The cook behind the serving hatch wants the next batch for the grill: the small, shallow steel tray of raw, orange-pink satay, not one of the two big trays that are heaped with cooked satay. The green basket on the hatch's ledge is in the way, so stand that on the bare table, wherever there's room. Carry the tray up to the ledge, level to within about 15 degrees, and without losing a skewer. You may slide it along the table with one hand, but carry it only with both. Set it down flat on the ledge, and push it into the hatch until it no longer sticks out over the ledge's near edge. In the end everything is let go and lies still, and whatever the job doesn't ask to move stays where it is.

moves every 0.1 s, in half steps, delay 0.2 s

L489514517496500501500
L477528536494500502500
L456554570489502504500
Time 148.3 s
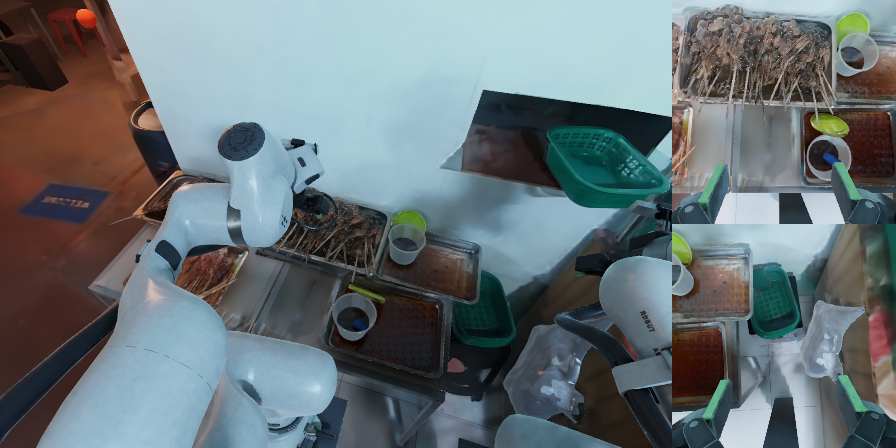C549 R633645341514589544595501469091e575598204 L481646388514588545596498474090e455596242

L435574599485502506500
L416592619480502510500
L404600632478502510500
L392602634479502512500
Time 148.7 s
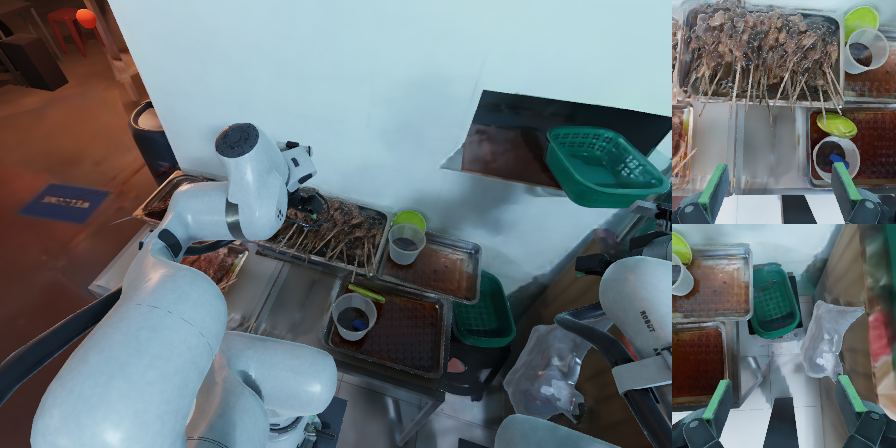C549 R633645341514589544595501469091e575598204 L474655396514590541596497473090e456589252

L383604632479502512500
L375602624481504511495
L373598616483504511495
L370594604486504507492
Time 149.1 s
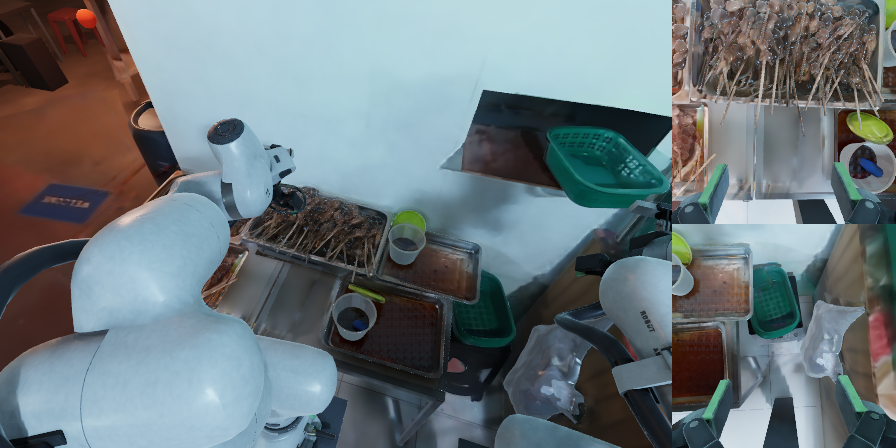C549 R633645341514589544595501469091e575598204 L455672413510595530596499473088e458576280

L365592595488504507500
L357590581491504505494
L350586573491502505500
L343582561494502507493
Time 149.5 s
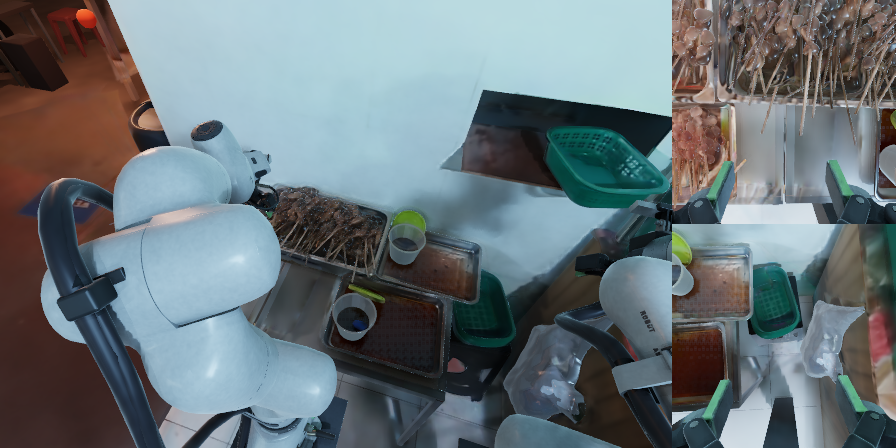C549 R633645341514589544595501469091e575598204 L438685422508597525596499473082e459573302

L340580551496504506495
L333576539498504505491
L329574528500504504495
L326570514501504502492
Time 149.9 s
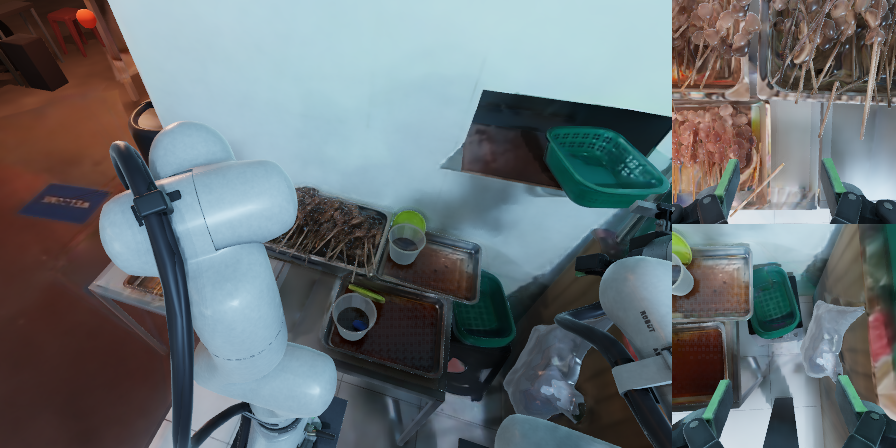C549 R633645341514589544595501469091e575598204 L412698427507597523596500473071e460577326

L329566504
L333562499501504497490
L337560499503504497495
L339558498505504496491
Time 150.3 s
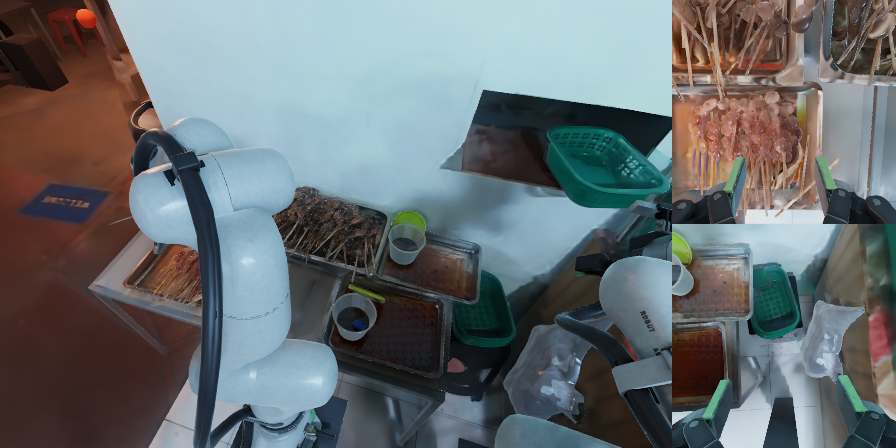C549 R633645341514589544595501469091e575598204 L385708425505597523596502473062e455585341

L339560498507504495495
L337560499506504493491
L335562500506504493495
L334562502506504493491
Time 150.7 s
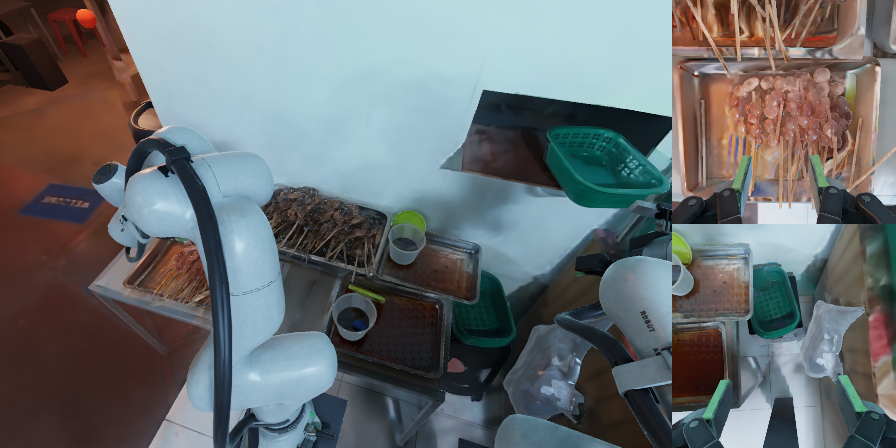C549 R633645341514589544595501469091e575598204 L363715421505597525596502473054e445594349

L332564503507504495495
L338562505507504495491
L342562506509504495495
L368552511509504495494
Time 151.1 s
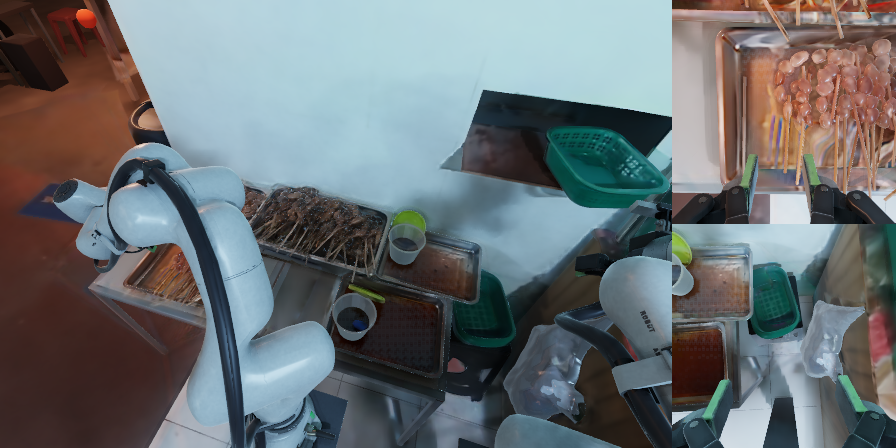C549 R633645341514589544595501469091e575598204 L339724417506596526596502473044e430607353

L392542513507506495500
L435526520507506495500
L467512525505504496500
L491502527505504496500
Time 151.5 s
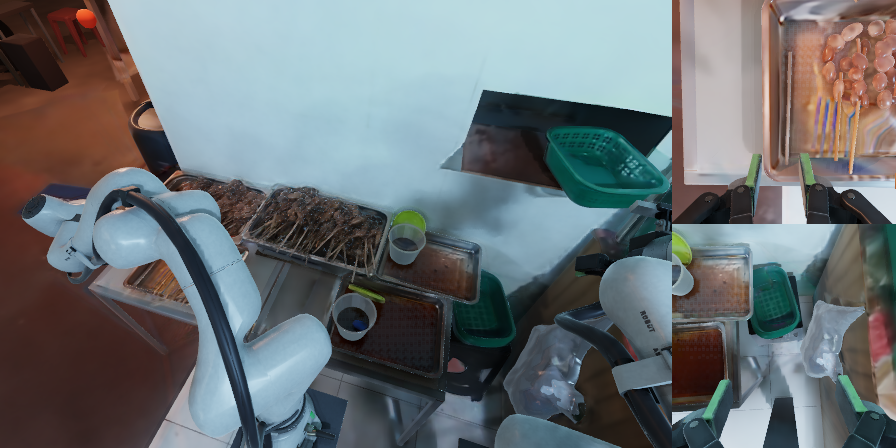C549 R633645341514589544595501469091e575598204 L321731415506596528596501473038e418620353

L500496523505504496500
L504494518504502494500
L505496513504502494500
L503498507
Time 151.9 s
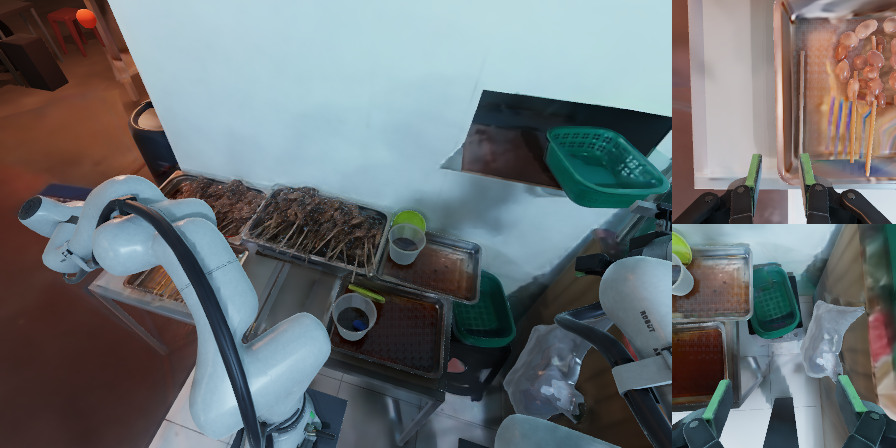C549 R633645341514589544595501469091e575598204 L319731417507596529596502471038e415625353

L500500504
hold
hold
hold
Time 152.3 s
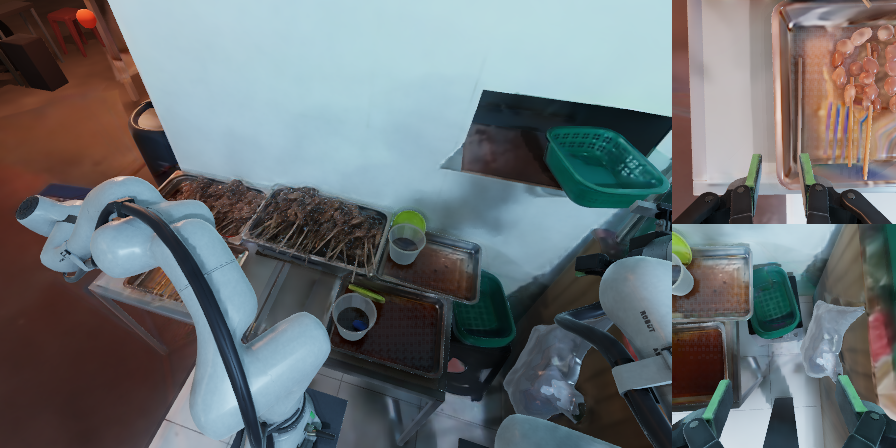C549 R633645341514589544595501469091e575598204 L319731418509595530596500471038e415625353

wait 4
L504522505
L504546511
L506580521
L502608529
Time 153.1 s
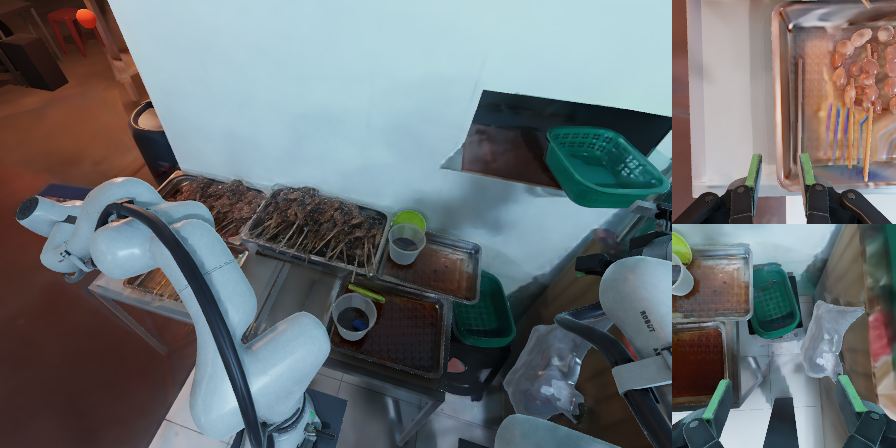C549 R633645341514589544595501469091e575598204 L320733419510595530596499471038e414628353

L496618534
L492618535500496506500
L487600533500496506500
L486580531500496506500
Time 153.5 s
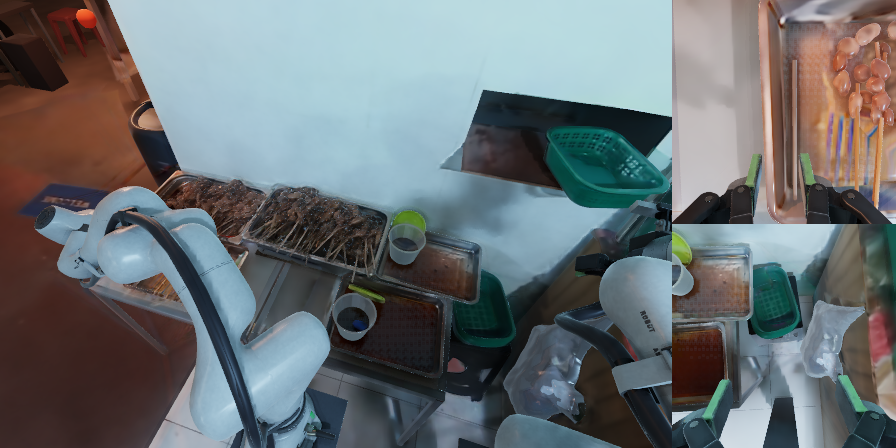C549 R633645341514589544595501469091e575598204 L323748422512595529595497470038e412636355

L483550523500496506500
L481526518502496506500
L481510511502496506500
L482502509502494506500
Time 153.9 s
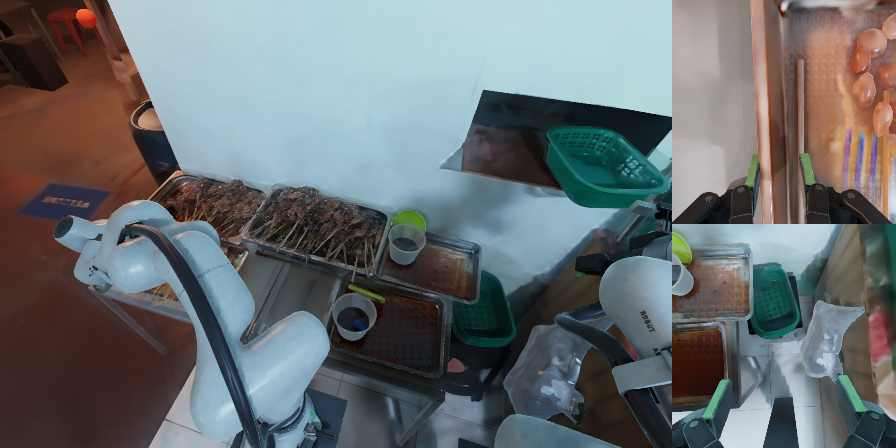C549 R633645341514589544595501469091e575598204 L324758425512595529595498469038e411645355

L485500506500494506485
L488502507500496504485
L489504506500496504487
L493504503
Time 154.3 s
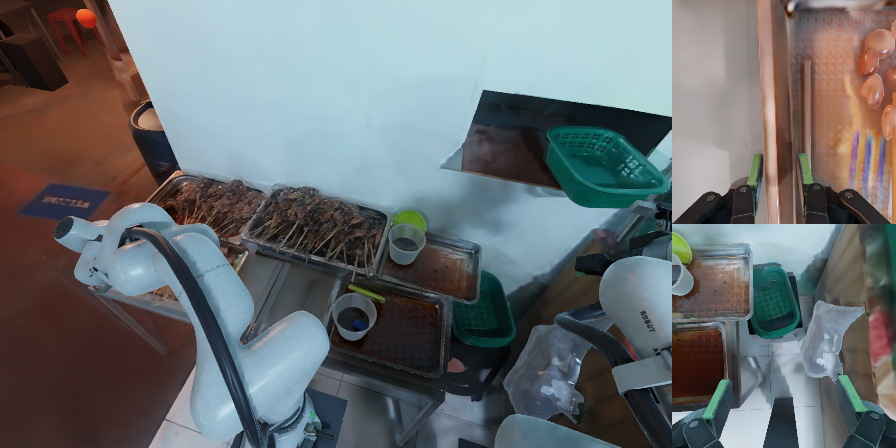C549 R633645341514589544595501469091e575598204 L322758426511595530595499470023e411646355

L494504500
L497504499
L497504499
L497504497
